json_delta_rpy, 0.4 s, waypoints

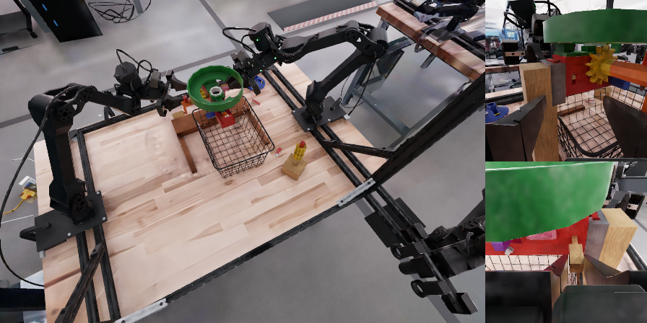R 143 -144 204, 4 92 -38, 100 -3 2, 14. L 180 -6 195, -51 -86 3, -86 51 0, 57. Camera -445 102 774, 44 -23 -87, -46 -89 1

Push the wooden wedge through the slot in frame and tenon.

{"right": {"position": {"x": -0.2, "y": 4.9, "z": 1.1}, "rotation": {"roll": 0.2, "pitch": 0.1, "yaw": 0.3}, "grip": 0.00}, "left": {"position": {"x": -0.1, "y": 0.0, "z": 0.0}, "grip": 0.73}}
